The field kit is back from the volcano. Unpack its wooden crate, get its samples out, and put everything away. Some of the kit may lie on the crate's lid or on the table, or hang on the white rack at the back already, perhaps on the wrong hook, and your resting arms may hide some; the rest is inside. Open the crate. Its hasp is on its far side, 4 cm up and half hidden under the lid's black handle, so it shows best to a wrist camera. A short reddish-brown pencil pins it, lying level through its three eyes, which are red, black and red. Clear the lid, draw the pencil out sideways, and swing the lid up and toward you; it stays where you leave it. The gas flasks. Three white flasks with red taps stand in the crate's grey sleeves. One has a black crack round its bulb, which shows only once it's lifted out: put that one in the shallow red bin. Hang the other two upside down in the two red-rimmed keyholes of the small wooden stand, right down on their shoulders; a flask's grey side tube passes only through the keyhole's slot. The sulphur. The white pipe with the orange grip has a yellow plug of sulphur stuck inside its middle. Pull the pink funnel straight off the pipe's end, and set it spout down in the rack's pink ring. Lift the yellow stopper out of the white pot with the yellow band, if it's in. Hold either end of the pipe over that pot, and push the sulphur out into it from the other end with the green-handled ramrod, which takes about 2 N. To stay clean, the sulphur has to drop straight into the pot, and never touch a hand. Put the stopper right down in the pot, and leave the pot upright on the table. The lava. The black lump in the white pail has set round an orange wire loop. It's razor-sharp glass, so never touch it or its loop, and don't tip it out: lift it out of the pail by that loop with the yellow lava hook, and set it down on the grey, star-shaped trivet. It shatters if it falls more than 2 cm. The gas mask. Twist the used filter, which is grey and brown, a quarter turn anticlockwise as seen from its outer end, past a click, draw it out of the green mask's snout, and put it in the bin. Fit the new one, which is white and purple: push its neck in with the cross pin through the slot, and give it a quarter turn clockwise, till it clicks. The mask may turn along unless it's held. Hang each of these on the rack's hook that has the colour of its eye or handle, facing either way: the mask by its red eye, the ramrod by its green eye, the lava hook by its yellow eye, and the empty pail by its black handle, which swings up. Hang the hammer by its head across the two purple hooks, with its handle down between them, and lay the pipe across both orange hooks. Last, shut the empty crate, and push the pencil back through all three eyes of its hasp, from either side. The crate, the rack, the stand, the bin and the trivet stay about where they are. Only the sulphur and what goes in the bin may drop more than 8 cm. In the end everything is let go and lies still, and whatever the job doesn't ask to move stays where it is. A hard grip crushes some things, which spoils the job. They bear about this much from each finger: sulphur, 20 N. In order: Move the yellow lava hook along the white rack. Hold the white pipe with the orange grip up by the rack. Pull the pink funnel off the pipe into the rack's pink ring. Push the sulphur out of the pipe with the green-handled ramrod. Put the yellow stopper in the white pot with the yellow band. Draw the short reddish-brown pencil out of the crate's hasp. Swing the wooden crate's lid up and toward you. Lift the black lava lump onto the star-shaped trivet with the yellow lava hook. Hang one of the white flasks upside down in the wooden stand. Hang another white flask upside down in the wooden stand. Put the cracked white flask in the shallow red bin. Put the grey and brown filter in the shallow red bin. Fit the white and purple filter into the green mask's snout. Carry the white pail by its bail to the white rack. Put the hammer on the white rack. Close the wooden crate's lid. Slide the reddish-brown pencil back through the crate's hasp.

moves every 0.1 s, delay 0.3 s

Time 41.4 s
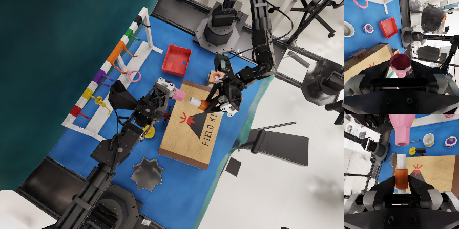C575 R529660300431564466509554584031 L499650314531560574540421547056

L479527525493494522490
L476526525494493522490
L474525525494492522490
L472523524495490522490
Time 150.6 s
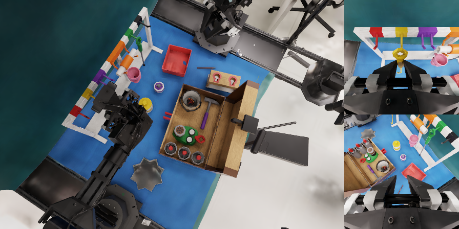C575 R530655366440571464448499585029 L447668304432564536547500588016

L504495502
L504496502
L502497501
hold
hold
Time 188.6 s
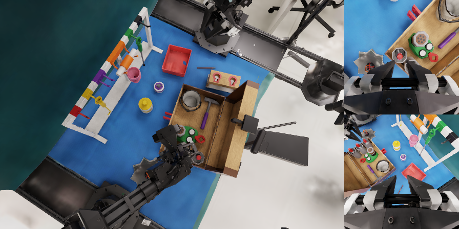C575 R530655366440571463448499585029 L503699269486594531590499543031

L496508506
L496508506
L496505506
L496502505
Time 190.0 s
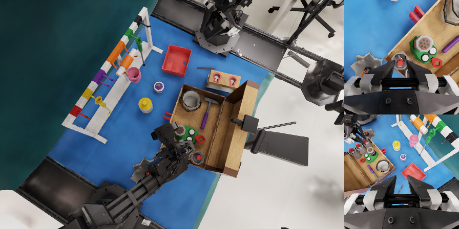C575 R530655366440571463448499585029 L502704272485594531590499544031

L500499500500499500475
L500500500500500500487
L500500500500500500489
L501499500500500500489
L500499500500500500489
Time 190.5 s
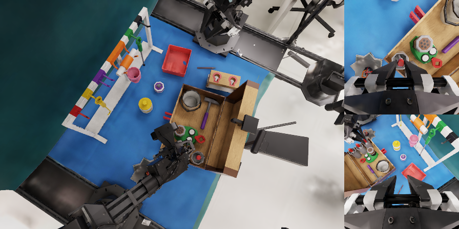C575 R530655366440571463448499585029 L502704272485594531590499544019

L501498500
L501497500
L501497500
L501497501
L502497501
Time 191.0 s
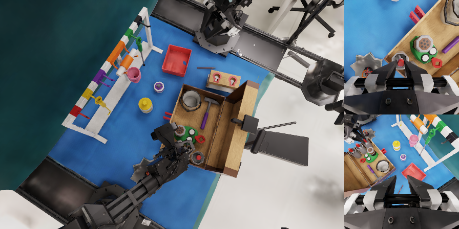C575 R530655366440571463448499585029 L501704272485594531590500544019

L502497501
L502497501
L502497501
L502489501
L501481501
L501475501
L500474500
L500475500
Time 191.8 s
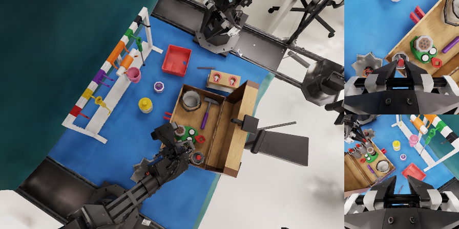C575 R530655366440571463448499585029 L502703272485594531589500545019

L500475500
L500474500
L500474500
L500474500
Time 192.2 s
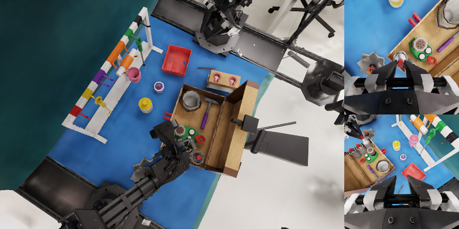C575 R530655366440571463448499585029 L502696272485594531589500545019

L501474500
L501483501
L501491500
L501496500
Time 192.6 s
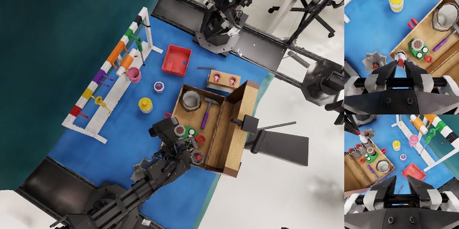C575 R530655366440571463448499585029 L502686272485594531589500545019

L501497500
L501498500
L501498500
L501498500
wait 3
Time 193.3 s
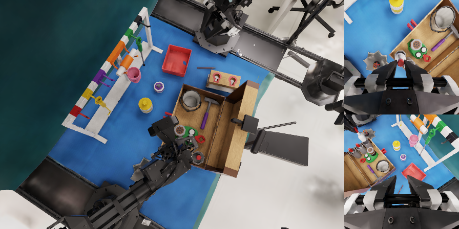C575 R530655366440571463448499585029 L502683272485594531589500545019

hold
L507495514504507497490
L514492529508513494490
L517492539511515493490
L517496542513516493490
L517499541513516494490
L517501540513516495490
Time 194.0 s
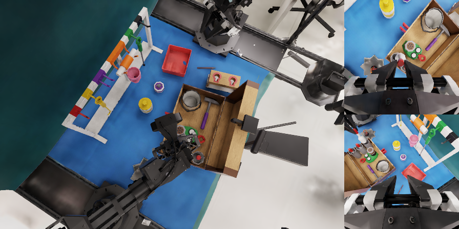C575 R530655366440571463448499585029 L505681278493592538594493534019

L514502538514516496490
L514501537515516497490
L512501534515516498490
L510502532514516499490
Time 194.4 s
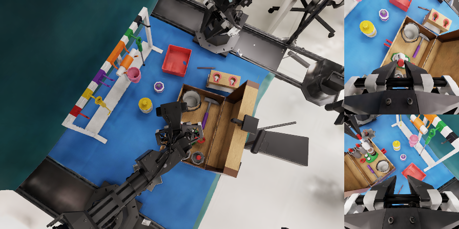C575 R530655366440571463448499585029 L511679292510585552598482511019

L509501530515515499490
L508501528515514499490
L508500525516514499490
L506500524516514500490
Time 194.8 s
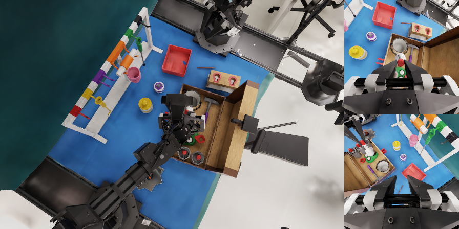C575 R530655366440571463448499585029 L516676302523574563597479490019

L506499522516514501490
L505497521516514501490
L504497518517513500490
L503496517517513499490
